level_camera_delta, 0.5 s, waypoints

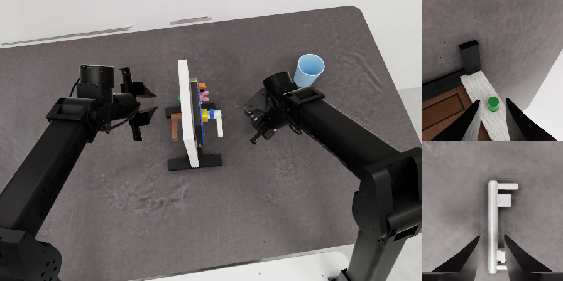R 152 726 321, -13 96 23, 72 -7 69, 23. L -157 620 341, 44 74 50, -12 -50 85, 26. Camera 747, -1 94 35, 100 1 0

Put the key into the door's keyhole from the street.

R498507505501500500498 L500500500500500500499
